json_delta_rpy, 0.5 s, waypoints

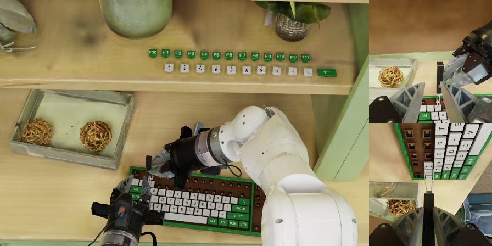R 569 39 116, 10 72 -68, -99 14 0, 15. L 518 66 140, 95 -15 -27, -15 -99 -1, 23. Camera 9 -17 1196, 53 -1 -85, 0 -100 2

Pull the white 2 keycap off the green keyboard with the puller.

{"right": {"position": {"x": 0.0, "y": 0.0, "z": -0.2}, "rotation": {"roll": 0.0, "pitch": 0.0, "yaw": 0.1}, "grip": 0.00}, "left": {"position": {"x": 2.2, "y": -14.2, "z": -101.1}, "rotation": {"roll": 1.2, "pitch": 11.8, "yaw": -1.5}}}
